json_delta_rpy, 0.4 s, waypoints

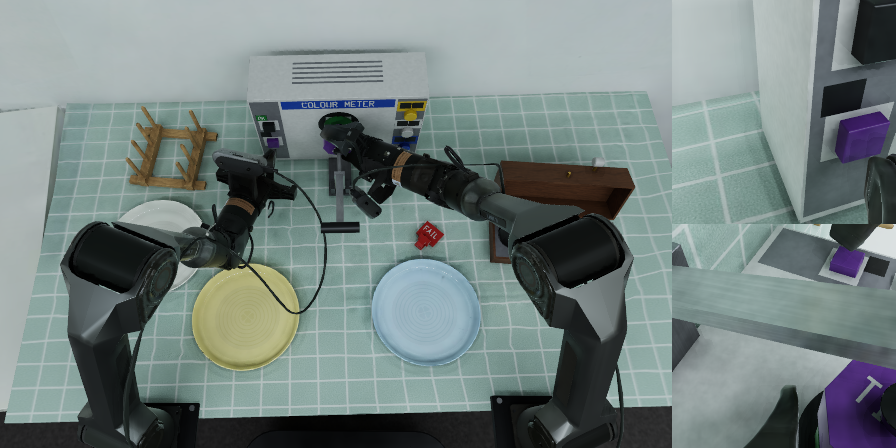R 456 6 122, 55 76 -34, -1 41 91, 71. L 462 129 71, 91 -28 -30, -29 -96 0, 0. Camera 3 -5 858, 38 2 -92, 0 -100 -2

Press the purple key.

{"right": {"position": {"x": 0.0, "y": 0.2, "z": -0.1}, "grip": 0.72}, "left": {"position": {"x": 3.6, "y": 1.2, "z": 3.4}, "rotation": {"roll": -0.1, "pitch": -0.5, "yaw": -0.1}}}
